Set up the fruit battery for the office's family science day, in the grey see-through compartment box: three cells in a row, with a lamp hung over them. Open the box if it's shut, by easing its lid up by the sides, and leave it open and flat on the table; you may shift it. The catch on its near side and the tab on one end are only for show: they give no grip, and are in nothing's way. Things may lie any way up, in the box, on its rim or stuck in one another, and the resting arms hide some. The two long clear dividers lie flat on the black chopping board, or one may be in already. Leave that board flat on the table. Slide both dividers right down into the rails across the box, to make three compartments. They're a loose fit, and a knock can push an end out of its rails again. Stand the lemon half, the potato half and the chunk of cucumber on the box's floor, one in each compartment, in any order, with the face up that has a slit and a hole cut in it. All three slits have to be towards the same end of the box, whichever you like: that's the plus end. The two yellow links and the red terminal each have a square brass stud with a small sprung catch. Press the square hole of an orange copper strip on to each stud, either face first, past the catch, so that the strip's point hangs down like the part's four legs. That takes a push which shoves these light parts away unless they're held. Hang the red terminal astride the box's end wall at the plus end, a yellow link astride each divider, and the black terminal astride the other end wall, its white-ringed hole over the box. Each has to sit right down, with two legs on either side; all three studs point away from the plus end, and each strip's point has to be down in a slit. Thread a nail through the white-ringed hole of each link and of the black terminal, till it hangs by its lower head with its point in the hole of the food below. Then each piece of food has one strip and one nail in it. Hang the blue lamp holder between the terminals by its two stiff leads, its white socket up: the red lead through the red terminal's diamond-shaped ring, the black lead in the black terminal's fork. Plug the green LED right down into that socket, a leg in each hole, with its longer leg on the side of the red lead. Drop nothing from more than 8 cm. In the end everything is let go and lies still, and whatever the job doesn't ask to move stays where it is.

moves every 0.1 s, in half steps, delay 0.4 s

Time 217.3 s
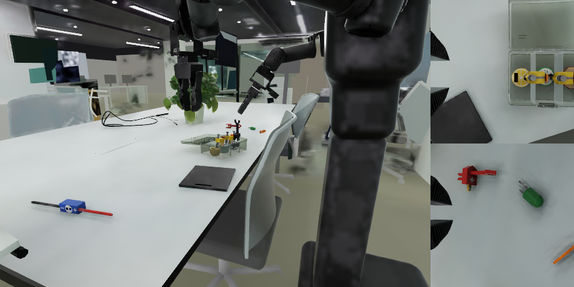C515 R532546575446584501494497400017e637463562 L480525451502600502574500432031e507451371

R504530520499508497500
R508532520501508498500
R504526515501506498500
R506524510
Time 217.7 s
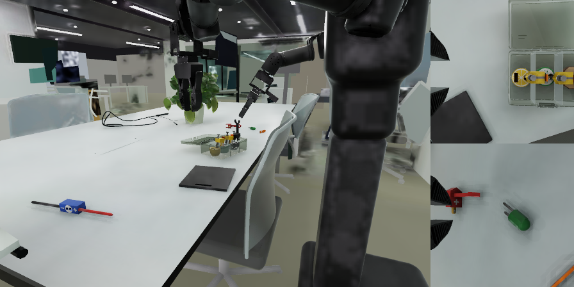C515 R534553584449586507484499401017e635466563 L480525451502600502574500432031e507451371

R503518508501504498500
R505516509
R502516505498504499500
R504516506
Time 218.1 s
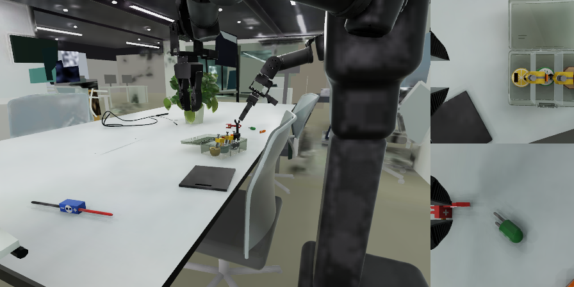C515 R535558588450586510480499402017e634468563 L480525451502600502574500432031e507451371

R502514505501502498500
R502512505
R501510503
R502506501
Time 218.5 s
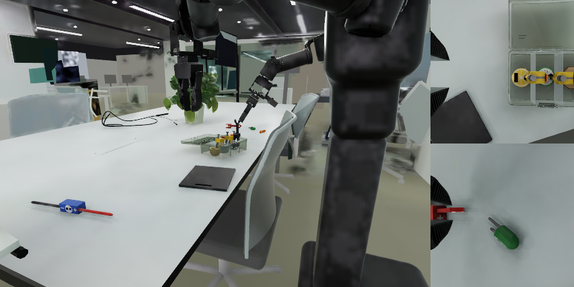C515 R536560590451587511477499403017e633468563 L480525451502600502574500432031e507451371

R501504498
R501504498
R501504498
R501504498
